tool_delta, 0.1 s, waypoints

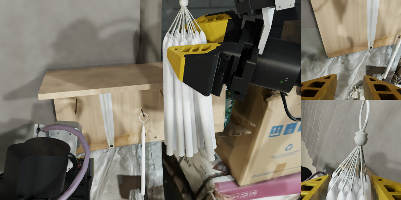R 41 104 360, -93 -13 34, 37 -29 88, 44. L -145 358 445, 4 26 97, 100 3 -5, 29. Camera 478, 0 45 89, 100 0 0

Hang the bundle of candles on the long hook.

R466500481501505519456 L507497492497501498501
